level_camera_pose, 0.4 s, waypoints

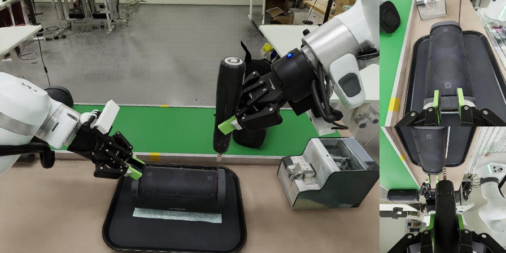R 65 270 365, -77 64 0, 0 0 -100, 37. L -126 461 419, 78 63 -6, -8 0 -100, 30. Camera 576, 1 62 79, 100 -1 0
R516567341423564500500500400037 L469615355578563494492500400030

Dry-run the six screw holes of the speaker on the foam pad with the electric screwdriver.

R516566341423564500500500400000 L468617354577564494492500400030
